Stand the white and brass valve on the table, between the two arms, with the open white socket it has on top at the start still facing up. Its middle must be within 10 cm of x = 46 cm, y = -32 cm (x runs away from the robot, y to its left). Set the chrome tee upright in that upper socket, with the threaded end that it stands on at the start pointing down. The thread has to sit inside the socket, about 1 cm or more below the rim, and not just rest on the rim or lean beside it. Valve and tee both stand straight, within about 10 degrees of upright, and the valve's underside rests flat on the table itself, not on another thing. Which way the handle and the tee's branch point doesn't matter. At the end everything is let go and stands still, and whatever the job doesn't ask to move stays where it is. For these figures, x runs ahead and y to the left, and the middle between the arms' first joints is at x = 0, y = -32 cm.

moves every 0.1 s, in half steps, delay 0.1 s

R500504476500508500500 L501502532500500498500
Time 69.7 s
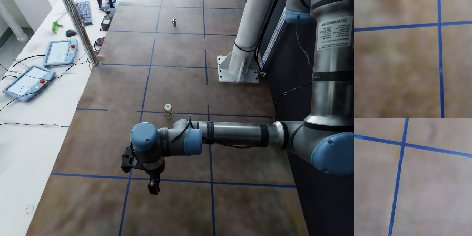C556 R498701736507599510489491599089 L484698309506600493509507599089

R498508452498516498500 L502504564502500496500
R496514416498526498494 L502506612501498492495
R498518388496536496494 L502508650501498490495
R496520366496542496490 L502510677501498488492
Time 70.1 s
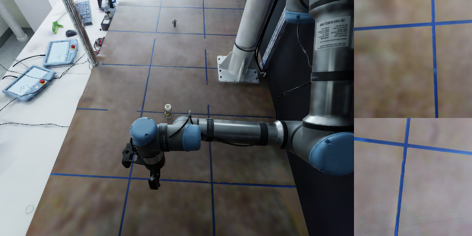C556 R497702731508599509495491599089 L484699316508599493509506599089

R497522352495546494490 L502510695503498486490
R496524344493548495491 L502510701503498486491
R496524340493550495492 L504510704503498484494
R495524338494550497492 L505510706503498486493
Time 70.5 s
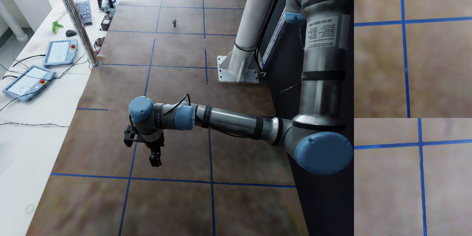C556 R497705715511599506513493599079 L484700338514599494508505600081

R495524336494552497492 L505510708503498486495
R493524336494552497492 L505510708503498486494
R493524334494552497492 L505510708503496486494
R493526334494550497491 L505510708503496484493
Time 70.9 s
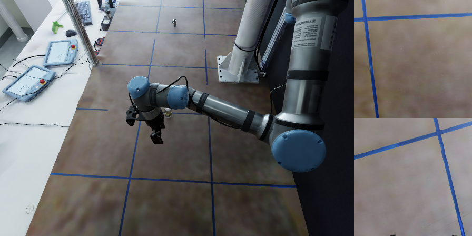C556 R496708695513599500534495594071 L484701362520598495508503600076

R495526334494550499492 L505510708503496484494
R495526334492550499492 L505510708503498484492
R495524336492550499492 L505510708503498486494
R496522344492548499493 L504510704503498486493
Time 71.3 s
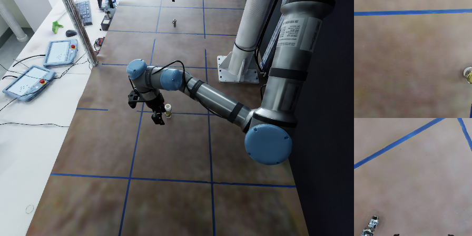C556 R495711676514599495553497584063 L485703387526596497506502600070

R495522352492546499493 L504510698503498486494
R497518374494538499494 L505510670503498488494
R496516394496532500495 L505508646501498490500
R497510426496522500500 L503506602501498492500
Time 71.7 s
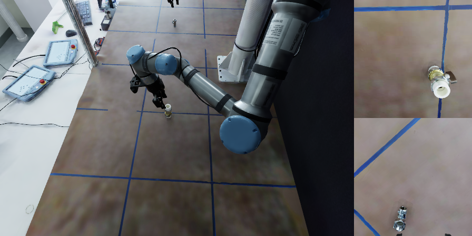C556 R494714659513599489569499573056 L485704410532595498505500600065

R500506452498514500500 L502502564
R500502474498508500500 L501502536
R499500486 L502500518
R499500492 L501500510
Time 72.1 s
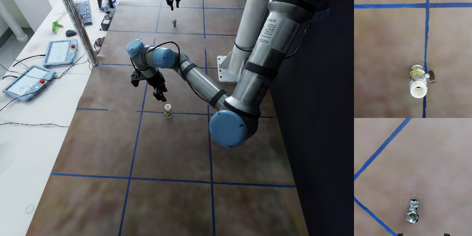C556 R494715652512598487574500567054 L485704420534594498505500600062

R499500494 L501500506
hold
hold
hold
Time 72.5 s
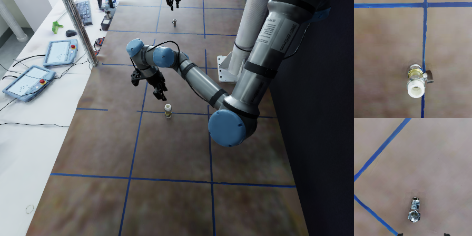C556 R494715651512598487574500567054 L485704421535594499505500600062

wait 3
R498524496500506500500 L500526496
R497550492502512500500 L502550496
R495582486502520500500 L503584494
R494608480502526500500 L507608491
R496612480500520500500 L513612493
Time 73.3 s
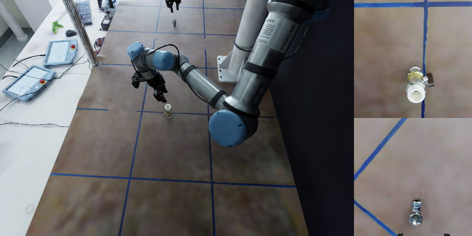C556 R494720650511598487577500564054 L485710421535594499505500600062

R500610482500516500500 L519608492
R503592486500508500500 L520588494
R503574490 L520570496
R503550494 L514548497
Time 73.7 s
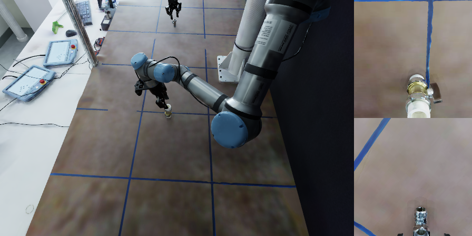C556 R494733647510598486581500558054 L487722420535594499505500600062

R502532496 L510530497
R500518498 L506516497
R500508500 L504508498
R500504500 L502504498
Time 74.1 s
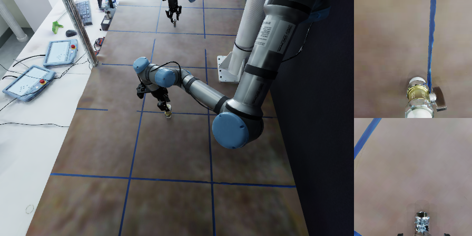C556 R494737647510598486581500558054 L488727420535594499505500600062

hold
hold
hold
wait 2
R500500500500500500460 L498498500500500502460
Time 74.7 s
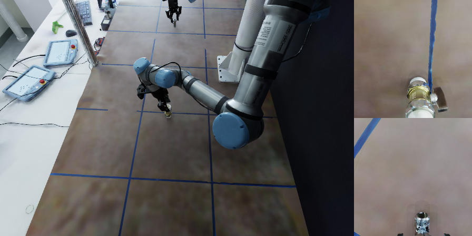C556 R494738647510598486582500558054 L489727420535594499505500600062

R500500500500500500460 L498498500500500502460
R500500500500500500460 L500498502500500502460
L500498502
R500500500500500500460 L500498502500500500460
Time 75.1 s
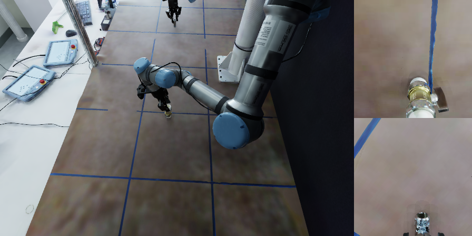C556 R494738647510598486582500558033 L489727419534594498505500600046

R500500500500500500475 L500500502500500500463
R500500500500500500476 L500500502500500500468
R500500500500500500476 L500500502500500500468
R500488500500500500476 L500490502500500500468
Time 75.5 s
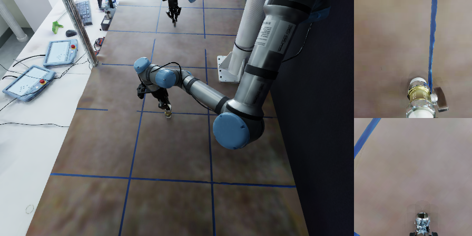C556 R494738647510599486582500558024 L489727420534594499505500600033

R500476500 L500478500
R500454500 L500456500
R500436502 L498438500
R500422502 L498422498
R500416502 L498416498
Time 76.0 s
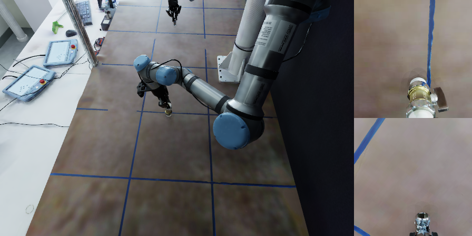C556 R494734646510599486582500558024 L489723420534594498505500600031

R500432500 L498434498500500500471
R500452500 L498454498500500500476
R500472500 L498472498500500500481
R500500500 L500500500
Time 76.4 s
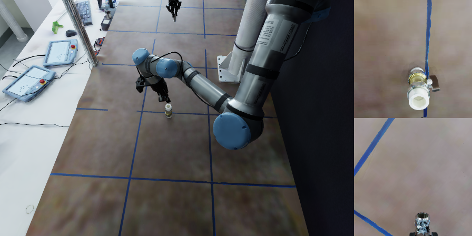C556 R494726646510599486582500558024 L489715420534594498505500600002

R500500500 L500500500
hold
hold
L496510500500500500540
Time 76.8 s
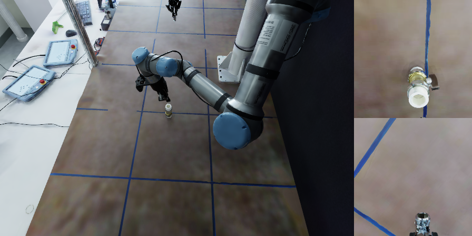C556 R494725646510599486581500558024 L489714420534594498505500600000

L494518499500500500540
L490528499500500498540
L490538499500500498540
L492544501500500498540
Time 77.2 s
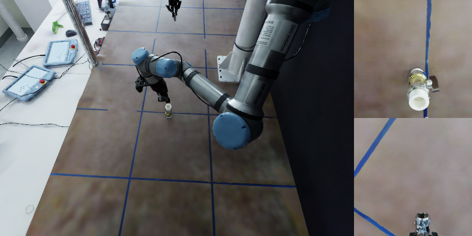C556 R494725646510599486582500558024 L488715420534594498505500600017

L496548500500500498537
L502548500500500500522
L506546499500500500522
L508540499500500500519
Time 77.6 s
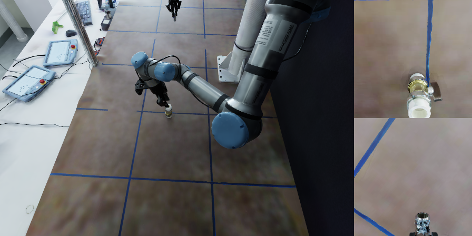C556 R494725646510598486582500558024 L487720420534594499505500600049

L510536497500500500508
L510532497
L510528497
L508524497
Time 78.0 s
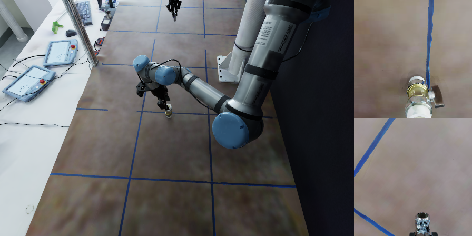C556 R494725646510598486582500558024 L488724420534594499505500600062

L508522497
L506516497
L504512498
L502508498
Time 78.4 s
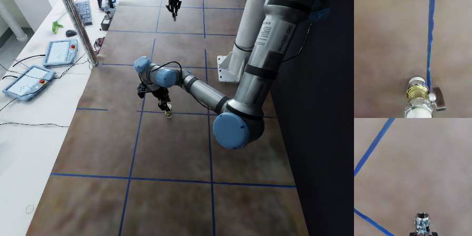C556 R494725646510598486582500558024 L489726420534594499505500600062

L502506496
L502506496
L502504498
L500504498
hold
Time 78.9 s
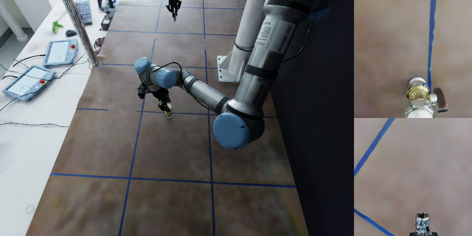C556 R494725646510598486582500558024 L489727420534594499505500600062

hold
hold
hold
hold
L500498502500500500460
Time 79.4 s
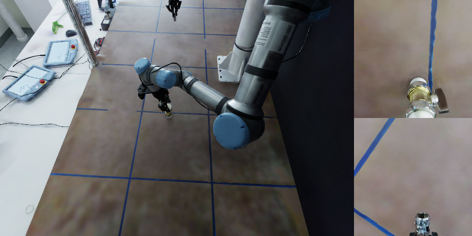C556 R494725646510598486582500558024 L489728419534594498505500600062

L500498502500500500460
L500498502500500500460
hold
L500498500500500500460
